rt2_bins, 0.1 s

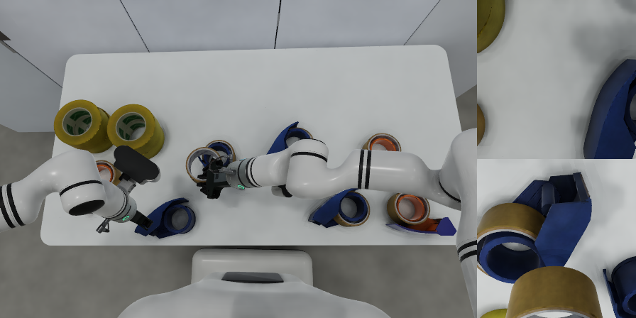R 284 136 131, 5 64 -77, -100 8 0, 8. L 196 288 102, -9 9 -99, -53 -85 -3, 13. Camera 159 17 849, 24 4 -97, 1 -100 -4

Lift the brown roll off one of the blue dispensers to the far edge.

0 140 123 128 128 127 120 255 133 120 130 128 125 139 200
